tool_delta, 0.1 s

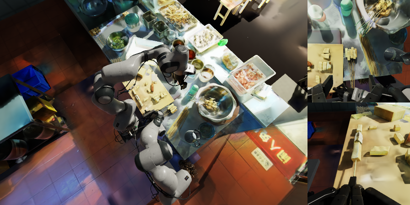R -83 1395 352, -45 57 69, 85 2 53, 2. L 189 979 446, 11 98 -16, 55 -20 -81, 72. Camera 1440, 0 95 30, 100 0 0

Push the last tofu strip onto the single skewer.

R492506502499499499498 L500500500500500500501
